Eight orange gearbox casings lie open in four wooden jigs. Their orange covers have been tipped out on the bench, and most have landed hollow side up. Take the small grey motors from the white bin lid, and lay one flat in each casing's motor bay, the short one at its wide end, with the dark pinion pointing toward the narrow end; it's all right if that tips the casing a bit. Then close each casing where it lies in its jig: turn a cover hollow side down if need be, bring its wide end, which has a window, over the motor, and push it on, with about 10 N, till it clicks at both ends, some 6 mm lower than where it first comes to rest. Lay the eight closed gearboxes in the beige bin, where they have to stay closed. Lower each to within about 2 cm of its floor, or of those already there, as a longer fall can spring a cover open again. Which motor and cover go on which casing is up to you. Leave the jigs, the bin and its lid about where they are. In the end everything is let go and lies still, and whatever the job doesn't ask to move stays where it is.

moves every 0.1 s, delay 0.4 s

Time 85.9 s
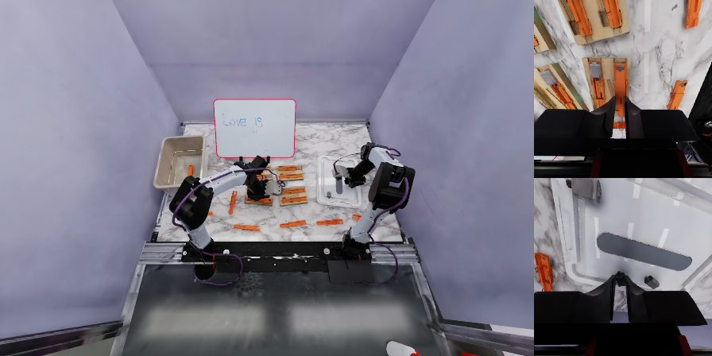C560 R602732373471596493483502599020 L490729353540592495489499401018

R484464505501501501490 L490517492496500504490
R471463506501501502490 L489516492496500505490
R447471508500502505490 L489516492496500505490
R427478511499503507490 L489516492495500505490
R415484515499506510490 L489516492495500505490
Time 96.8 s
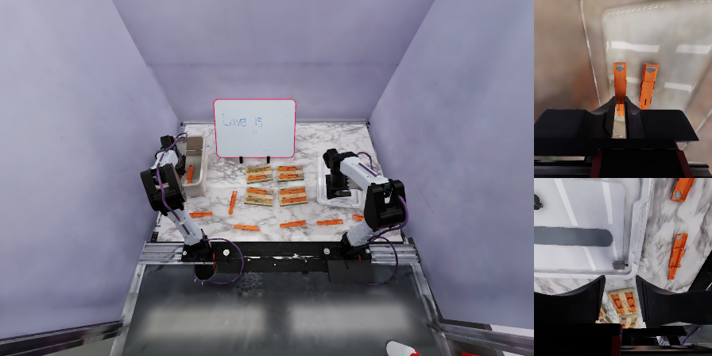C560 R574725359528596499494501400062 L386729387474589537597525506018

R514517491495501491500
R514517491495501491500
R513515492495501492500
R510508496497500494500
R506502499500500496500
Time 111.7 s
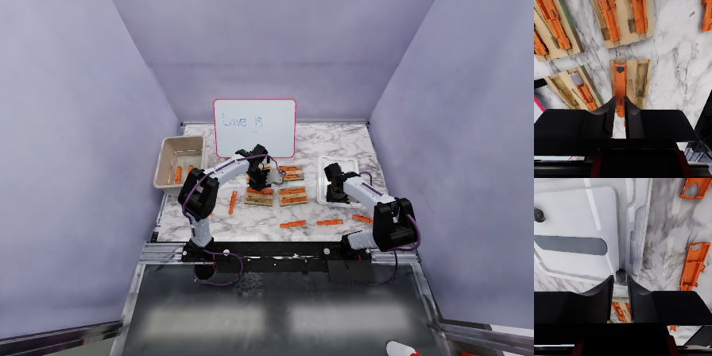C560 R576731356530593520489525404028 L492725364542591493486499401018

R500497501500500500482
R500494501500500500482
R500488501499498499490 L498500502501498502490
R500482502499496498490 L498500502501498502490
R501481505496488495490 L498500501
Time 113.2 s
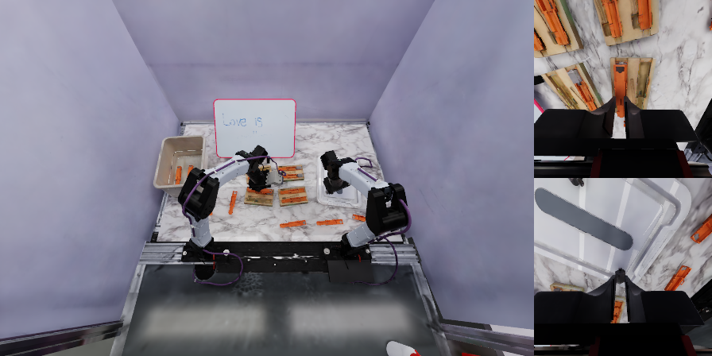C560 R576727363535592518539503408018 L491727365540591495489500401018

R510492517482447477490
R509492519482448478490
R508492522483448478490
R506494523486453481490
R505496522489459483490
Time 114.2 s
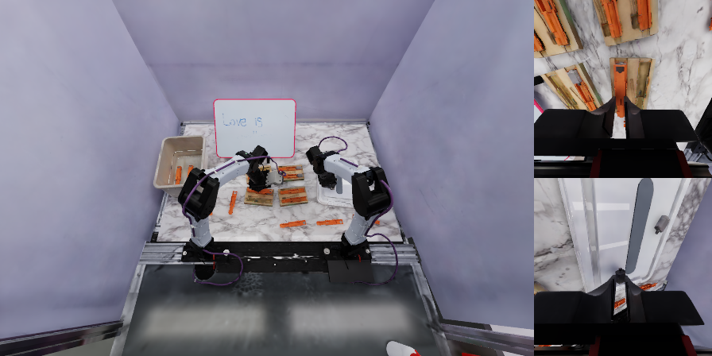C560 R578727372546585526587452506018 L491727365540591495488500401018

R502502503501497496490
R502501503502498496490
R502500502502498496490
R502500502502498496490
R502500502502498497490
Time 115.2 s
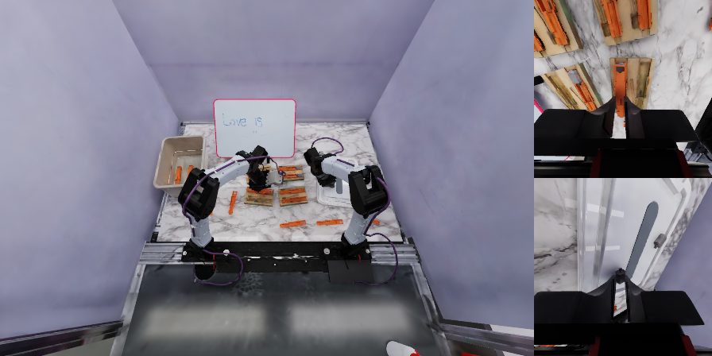C560 R579730375547583531582446519018 L491727365540591495488500401018

hold
R500499499499500500514 L501500500
R500499499500500500513 L501501500
R500498499500500500514 L502502500
R500497499 L502504499
R500495499500500501500 L501506499
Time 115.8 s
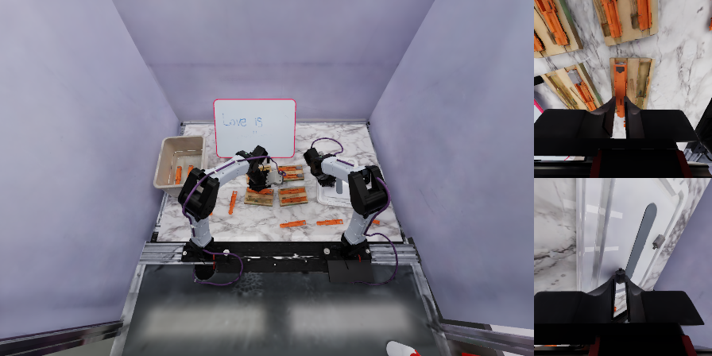C560 R579730375548582532582445519018 L491727365540591495488500401018

R500493499500500502500 L501508499
R500492500500499512508 L499509499
R500491501501498522508 L499510499499500501490
R498492502503496536506 L496512497498500503490
R496493505505496545500 L494515495497500504490
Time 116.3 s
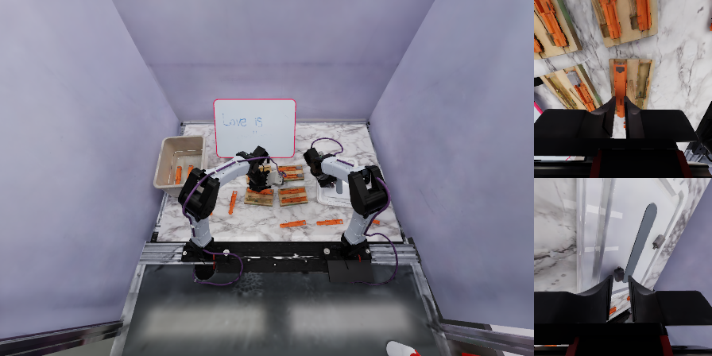C560 R579730375548582532581445519031 L491728364540591495488500401018

R489498507505493546500 L492518493496500505490
R482502509505491544500 L490521491495500506490
R478506509504490532509 L490522491495500506490
R478508508504491523509 L489522490495499507490
R480508506503493514507 L490520491495499506490
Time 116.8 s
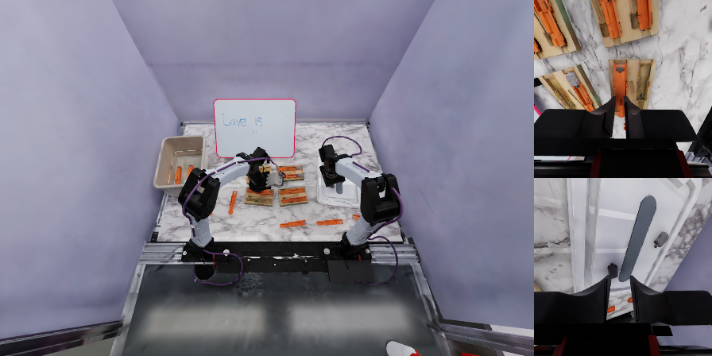C560 R583728374525591532593468516039 L491729364541591496488501401018

R485507505503495510500 L490520491495499506490
R489503507503497508500 L490520491495500506490
R492502507502498507500 L490520491495500506490
R493501506502498506500 L490519491495500506490
R493501505502498506500 L490519491494500506490
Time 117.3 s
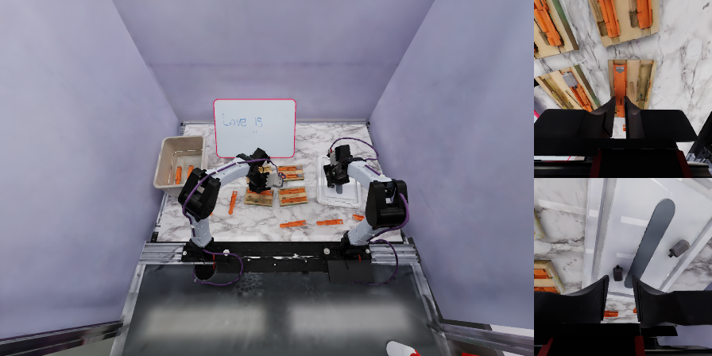C560 R581730374499594534598494520047 L491730364541591496488501401018

R493501505502498505500 L490519491494499506490
R494501505501499505500 L490520491494499507490
R495500504501499505500 L490519491494499506490
R496500503500499504500 L490519491495500506490
R498499502 L490519491495500506490
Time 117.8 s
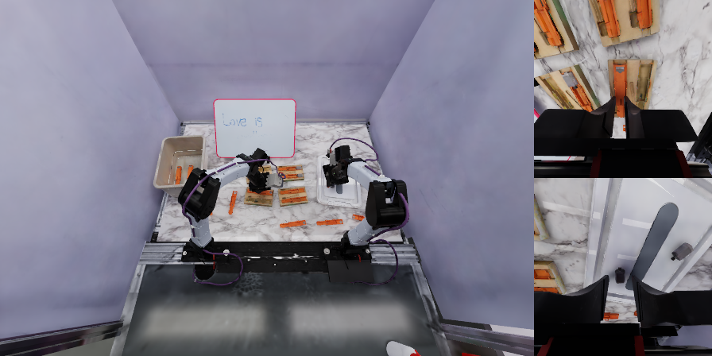C560 R580731375496593536598496521048 L491730364541591496488501401018

R499499502 L490520491494500507490
R500499502 L490520491494500507490
R501498502 L490519491494499506490
R501498502 L490519491494499506490
R501498502 L490520491494499507490
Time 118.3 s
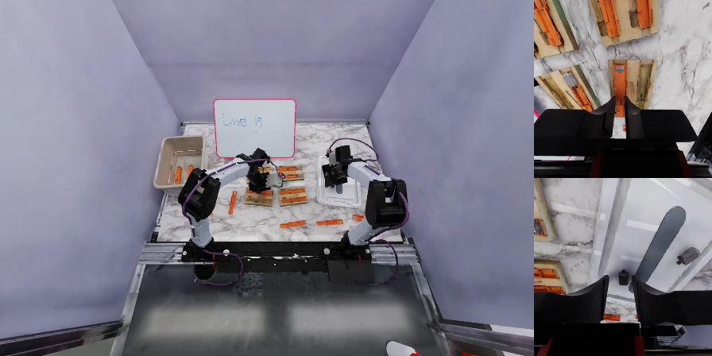C560 R578731375491593536597500523048 L491730364541591496488501401018

R500498502 L490520491495500506490
R501498502 L490519491494500506490
R501498502 L490519491494500506490
R501498502 L490519491494500507490
R501498502 L490519491494499507490
L490519491494499507490
L490520491494499507490
L490519491495500506490
L490519491494500506490
L490519491494500506490
R503500499500502499500 L492516493495500505490
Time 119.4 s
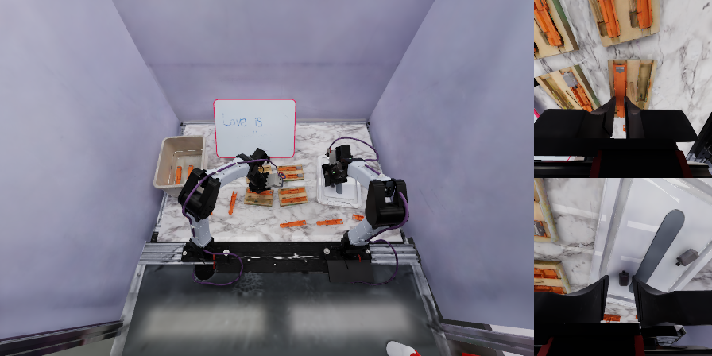C560 R578731376491593536597501523048 L491730364541591496488501401018

R506501499500504500500 L494512495496500504490
R506500499500504500489 L497507498498500503490
R505500499500503500489 L500503500499500501490
R502500498500502500484 L502499502500500500490
R500501498500501500491 L504496504501500499490
R500501498500501500477 L504494504
R500500498500501500482 L504492504
R500500498500501500475 L504485504
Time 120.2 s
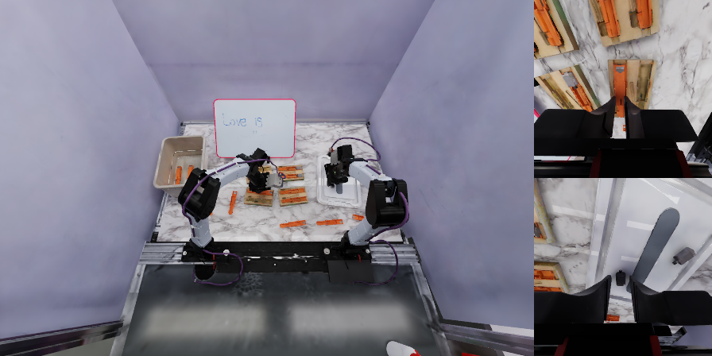C560 R580731376492593536598501521037 L491730364541591496488501401018

R500501498500501500481 L504478504
R500496498500501500482 L503467504
R500490498500501500482 L502458503
R499479498500499500490 L493451505500495499490
R497467498500498500490 L482448505498490499490
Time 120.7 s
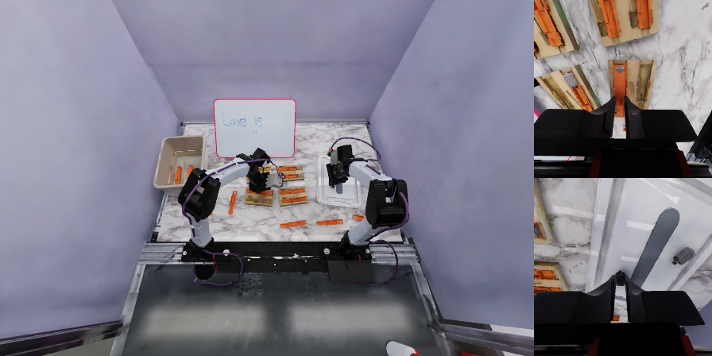C560 R580731376492593536598501521019 L491729364541591496488501401018

R485463497502486501490 L460448509495478499490
R474465495504474503490 L442449513493468498490
R455478488504456505490 L429450516491460497490
R440489483504442507490 L426449516490456496490
R431494483505433509490 L428450514490456496490
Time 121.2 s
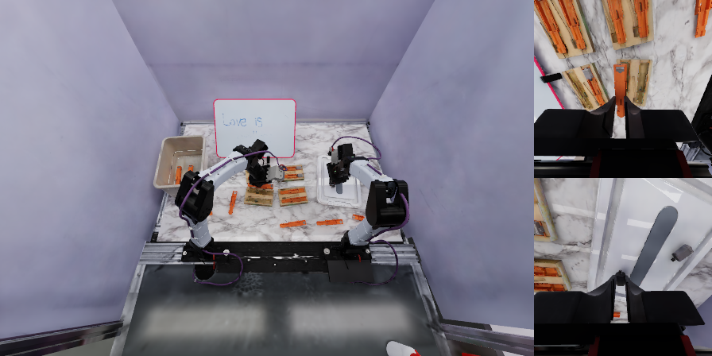C560 R580727376492593536598501521019 L491715366542591499491503400018

R429495482506429510490 L429451513489456495490
R429496482506428511490 L429454512489455495490
R428497482506427511490 L429456511488455494490
R435503482505433511490 L427471512487454492490
R442508481504440510490 L426486513486453491490
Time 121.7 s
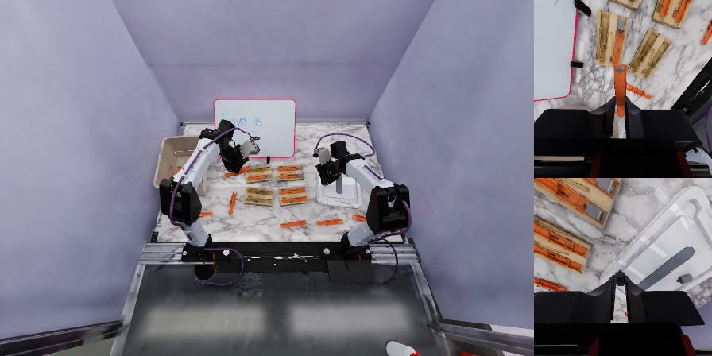C560 R565722373470591530575503566019 L464697376542590516540498408018

R459513482502457509490 L423501514486451489490
R472515486501470507490 L422506517488450488490
R483511489500482506490 L427512519491452488490
R488507491499489505490 L432517520493454489490
R489505491498493505490 L456535517495465491490
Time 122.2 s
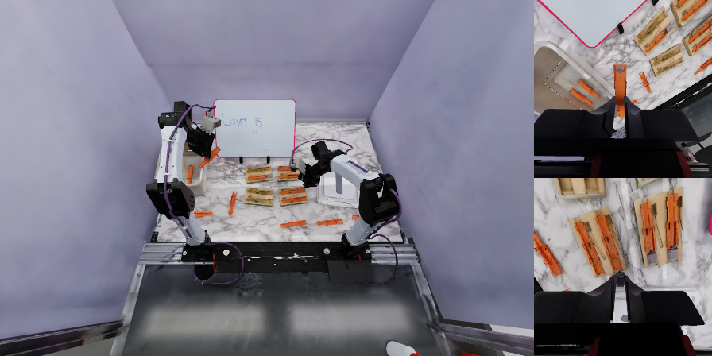C560 R542724369449586503508502600019 L433682383533589533583489445018

R490504491498494505490 L474549517498474494490
R491504490497495504490 L494568514500485496490
R491504490497495504490 L504575512502491499490
R492504489496495504490 L506568516507494503490
R493505490496496503490 L506561521511496505490
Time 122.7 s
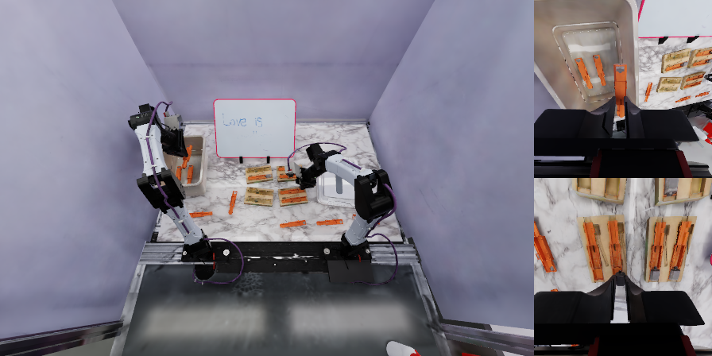C560 R539726368447585496492499600019 L408689387524589538597475498018

R496504492497497502490 L499547524512497506490
R498502494 L493537523511497506490
R500500497 L488520522510497506490
L488514518507497505490
L490510512504498504490
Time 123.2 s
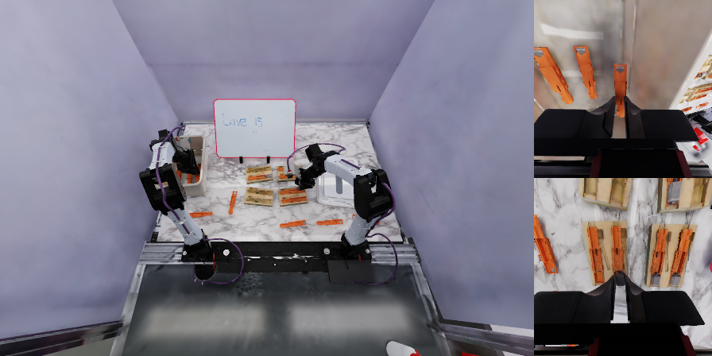C560 R537727367445583493488500599019 L413721384527591532595469509018

L492508508502498503490
L493508505500498502490
L494508503499498502490
L494508502499498502490
L494508502498498502490
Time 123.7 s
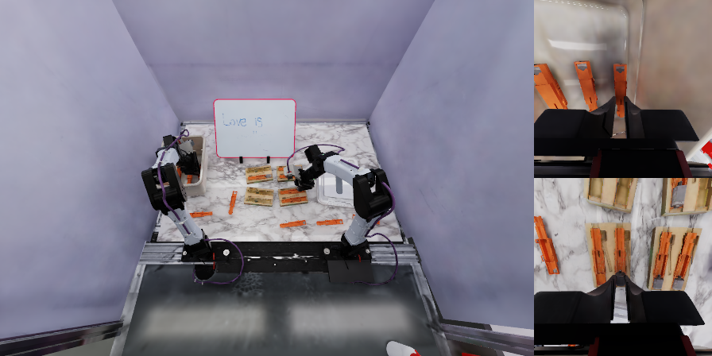C560 R536728366444582492486501599019 L412727388524588541596471507018

L495507501498498502490
L496506500
L497502501
L498498502
L499498502
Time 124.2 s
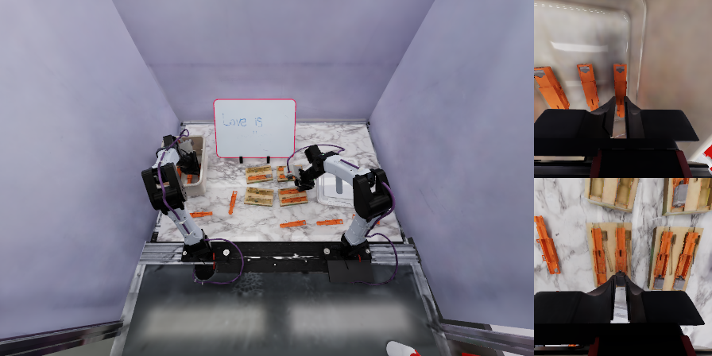C560 R536728366444582491486502599019 L411728389522588541596472507018

L499498502
L500498502
L500498502
L500498502
L500498502
